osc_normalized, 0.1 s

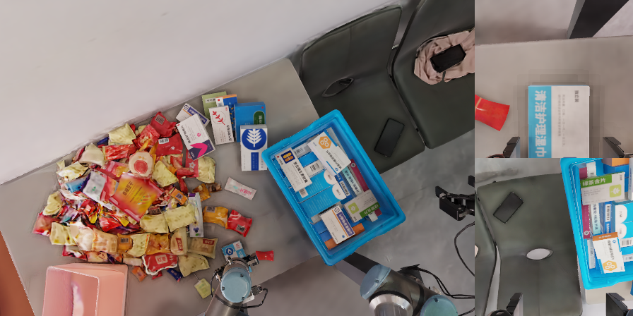R 374 -349 421, 49 1 -87, -1 100 1, 80. L 286 219 54, 0 0 -100, -10 100 0, 78. Camera 498 158 1248, 10 -4 -99, -29 -96 1

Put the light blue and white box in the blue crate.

[0.000, 0.000, 0.000, 0.000, 0.000, 0.000, -0.83, 0.001, -0.001, -0.048, 0.000, 0.000, 0.000, -0.78]
